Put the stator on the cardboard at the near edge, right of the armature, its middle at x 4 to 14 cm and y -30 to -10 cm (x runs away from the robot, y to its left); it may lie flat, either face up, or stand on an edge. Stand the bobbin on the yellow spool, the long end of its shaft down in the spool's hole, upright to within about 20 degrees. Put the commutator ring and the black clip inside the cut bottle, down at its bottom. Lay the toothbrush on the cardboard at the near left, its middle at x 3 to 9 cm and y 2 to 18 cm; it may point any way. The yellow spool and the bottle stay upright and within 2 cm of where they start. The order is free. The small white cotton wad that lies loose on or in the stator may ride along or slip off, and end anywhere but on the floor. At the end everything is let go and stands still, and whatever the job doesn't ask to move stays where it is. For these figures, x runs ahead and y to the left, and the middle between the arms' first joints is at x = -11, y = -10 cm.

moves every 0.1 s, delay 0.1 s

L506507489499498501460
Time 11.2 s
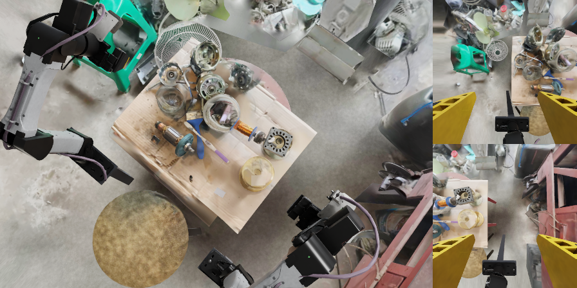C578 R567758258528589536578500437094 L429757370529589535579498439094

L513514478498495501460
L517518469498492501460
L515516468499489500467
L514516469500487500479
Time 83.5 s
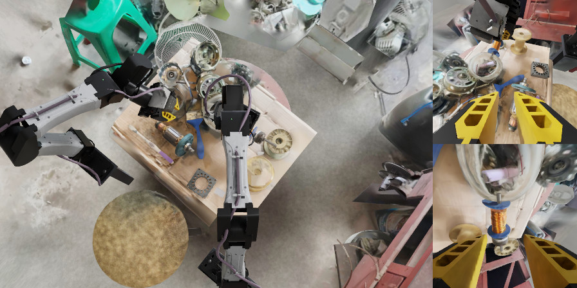C578 R525799326526594521546469583055 L472790333577558473468499405022

R501528497
R500524496497500501500
R499522496497500501500
R498519497
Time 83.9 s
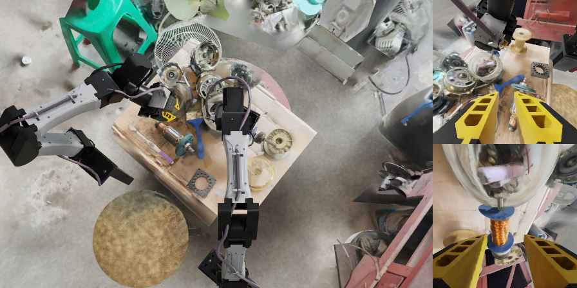C578 R525805327527594521546469583055 L472790333577558473468499405022

R498519496497500501500
R499519496
R499519496
R499518495
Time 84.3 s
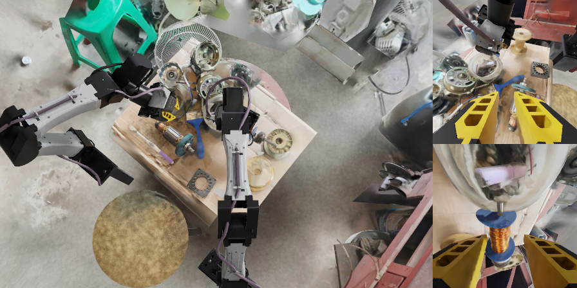C578 R525808327527594520546469583055 L472790333577558473468499405022

R499516495
R499514495
R499512495
R499512494
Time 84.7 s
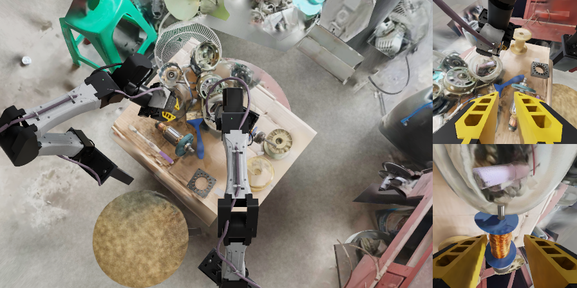C578 R525810327527594520546469583055 L472790333577558473468499405022

R499511494
R498511494
R499511495
R499511495
R499511495
R499510495
R499510495
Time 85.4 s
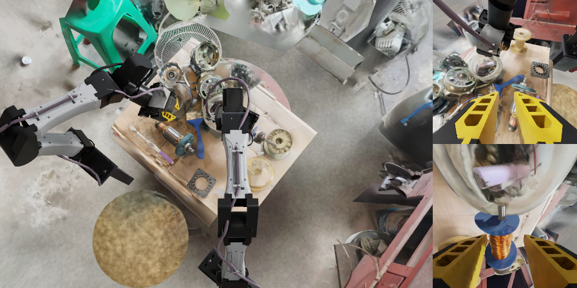C578 R525810327527594520546469583055 L472790333577558473468499405022

R499508495
R498507496
R498507496
R498506496
R498507496
R499506496
R498506497
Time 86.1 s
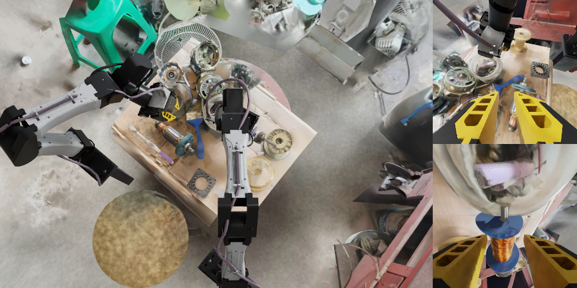C578 R525811327527594519546470584055 L472790333577558473468499405022

R498506497
R498506497
R498506497
R498506497
R498506497
R499504497
R499502498
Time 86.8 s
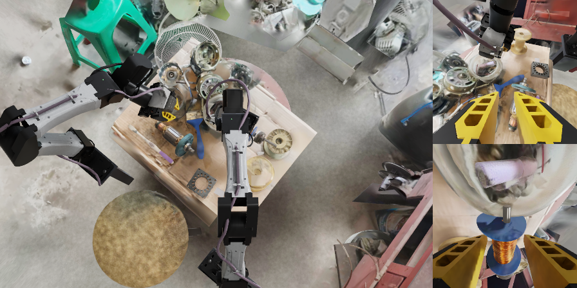C578 R525812326527595518546471584055 L472790333577558473468499405022

R499501499
hold
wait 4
R499499500500500500460
R499499500500500500460
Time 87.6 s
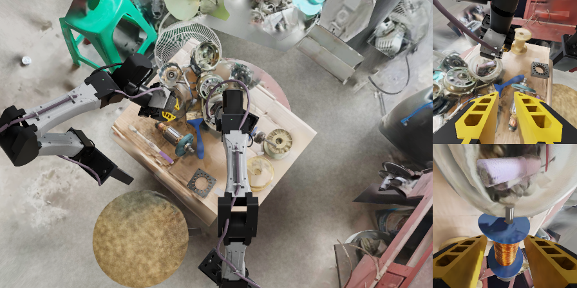C578 R525813326527595518546471584044 L472790333577558473468499405022

R499499500500500500466
R499500499500500500469
R499500499500500500469
R499500498499500500469
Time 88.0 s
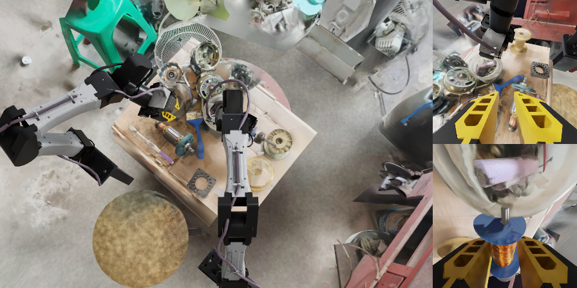C578 R526813326527594519546470584032 L472790333577558473468499405022

R499500498
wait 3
R498486499
R498472499
R498451503
R500429515509501499490
R502419517517502504490
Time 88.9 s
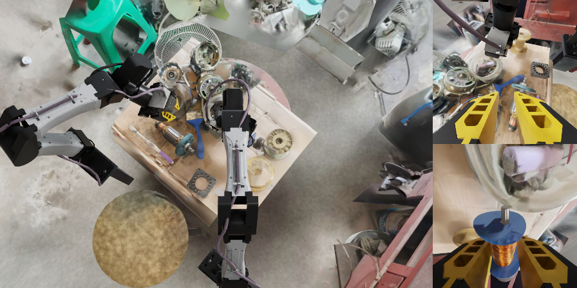C578 R525809321524597508546481587032 L472790333577558473468499405022

R503423511521504509490
R502437500522505514490
R504434495526506516490
R502435491528506518490
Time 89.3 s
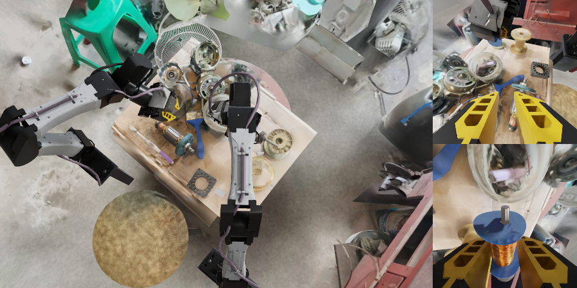C578 R525797324515597517552477583032 L472790333577558473468499405022

R500441488526506519490
R497450487524505520490
R495454488523505520490
R494454488524504521490
